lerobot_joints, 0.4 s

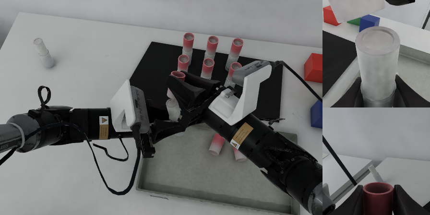R joints 26 102 -52 -40 -50 55, 388 7 221, 58 81 -6, 70 -53 -47, 24. L joints -18 111 -53 68 -60 -48, 358 4 128, 31 -92 -24, -92 -35 18, 23. Camera 91 -12 681, 47 8 -88, 17 -99 0
{"right_j1.pos": 25.6, "right_j2.pos": 101.7, "right_j3.pos": -52.3, "right_j4.pos": -39.7, "right_j5.pos": -49.8, "right_j6.pos": 55.3, "right_grip.pos": 27, "left_j1.pos": -18.1, "left_j2.pos": 110.9, "left_j3.pos": -52.5, "left_j4.pos": 67.9, "left_j5.pos": -59.7, "left_j6.pos": -47.7, "left_grip.pos": 26}

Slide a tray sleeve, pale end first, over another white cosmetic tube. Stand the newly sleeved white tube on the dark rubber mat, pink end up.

{"right_j1.pos": 25.4, "right_j2.pos": 102.1, "right_j3.pos": -50.7, "right_j4.pos": -38.7, "right_j5.pos": -50.7, "right_j6.pos": 54.6, "right_grip.pos": 15, "left_j1.pos": -18.1, "left_j2.pos": 110.9, "left_j3.pos": -52.5, "left_j4.pos": 67.9, "left_j5.pos": -59.7, "left_j6.pos": -47.7, "left_grip.pos": 13}
